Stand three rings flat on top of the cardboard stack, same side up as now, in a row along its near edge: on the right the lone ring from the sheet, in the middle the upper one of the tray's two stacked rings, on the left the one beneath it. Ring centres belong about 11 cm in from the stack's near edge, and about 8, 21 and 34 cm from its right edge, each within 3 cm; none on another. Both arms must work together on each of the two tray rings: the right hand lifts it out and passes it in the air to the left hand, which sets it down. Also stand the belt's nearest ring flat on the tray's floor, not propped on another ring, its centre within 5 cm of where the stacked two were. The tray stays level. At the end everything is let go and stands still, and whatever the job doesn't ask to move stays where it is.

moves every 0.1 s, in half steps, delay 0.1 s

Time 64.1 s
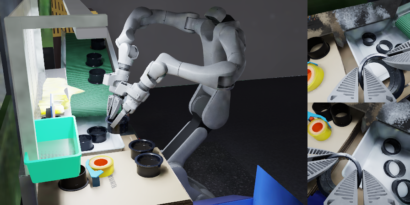C520 R441673671473593475430499572013e478572770 L447675649442581511518499598012e571592606

R501500498498498499524
R501500498498498499524
R502500501500500500519
R499502504
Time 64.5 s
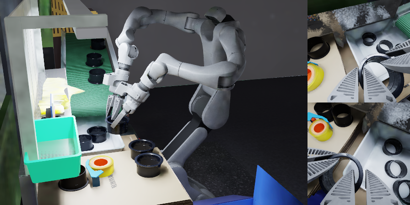C520 R442673670474593473430500571033e478572770 L448675648442581511518499598012e571592606

R501502504
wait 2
R499472502
R500440500
R499440497
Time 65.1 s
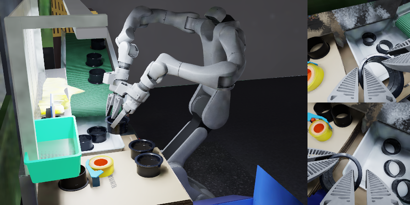C520 R442670671474593474430500572034e478570771 L448675648442581511518499598012e571592605

R491456524501502503500 L513500477e515482493
R488464551504504501500 L523500453e535474487
R485466565504506501500 L523494436497496501490
R482470568503508503500 L526496439
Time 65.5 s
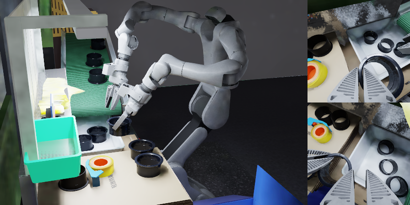C520 R440661677472593476432499573034e478564775 L451675642442581511518499598012e575589604

R482472568502508501500 L529500444500496500490
R480476567502508501500 L528498440
R480482572504508501500e509468550 L528498440500496500490
R482486572504508501500e512466549 L531498439
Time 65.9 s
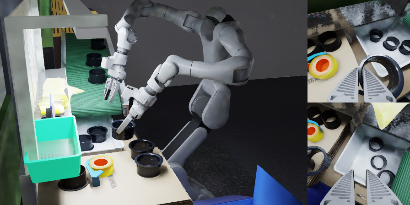C520 R437657691470593480436496576034e478560786 L456675631442581509515499599012e583584602

R484482539 L521500461
R486486539499504502500 L519500460498496499490e523502500
R485490558502506501500 L522498451e529500502
R478488571504508501500 L541518445
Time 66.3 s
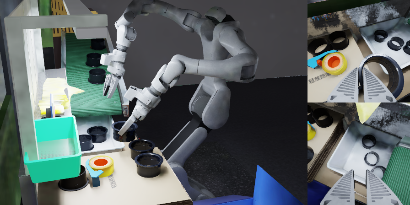C520 R434655702469593482439495579034e480556793 L460673621441580508514501599012e589581602

R483490547e513478528 L529512462
R485492548501504503500e515476529 L520500458500496500490
R480484554501506504500 L523498449
R476482566501508503500 L528498436500496500490
